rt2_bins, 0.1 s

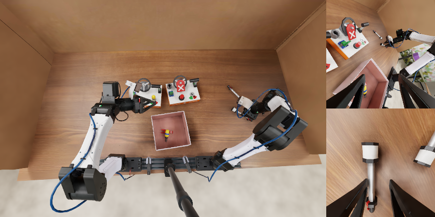R 284 -466 27, 13 12 -99, 81 -59 3, 38. L 273 82 249, 20 -91 -36, -48 -41 78, 57. Camera 31 33 899, 31 -1 -95, -2 -100 0

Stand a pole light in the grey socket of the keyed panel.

0 128 128 128 128 128 128 154 131 119 129 128 137 127 102
